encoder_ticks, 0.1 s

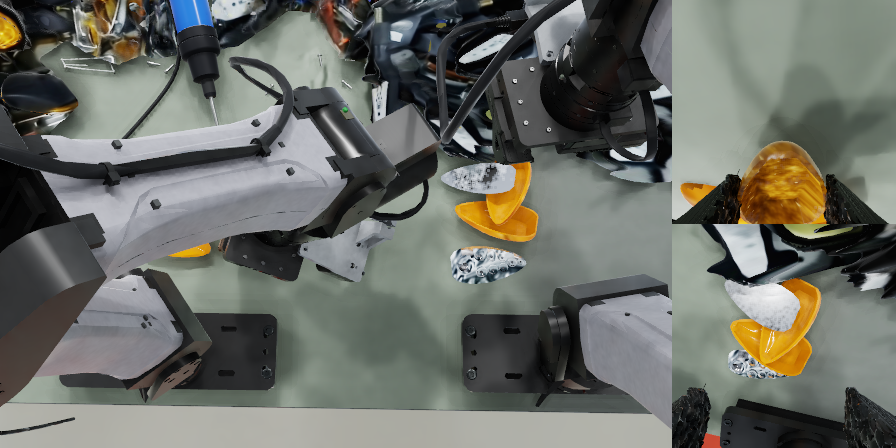R joints 10 69 55 -78 -6 -2, 164 -137 130, -6 11 -99, 18 -98 -12, 63. L joints -54 83 35 -59 -19 48, 120 113 27, 12 41 -91, -96 27 0, 40. Camera -36 2 704, 22 4 -97, 1 -100 -4
2161,2837,2672,1166,1976,2029,63,1430,2988,2447,1377,1827,2589,40

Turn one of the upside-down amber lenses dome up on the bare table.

2064,2942,2740,1108,1753,1584,62,1557,2937,2572,1250,1951,2691,37
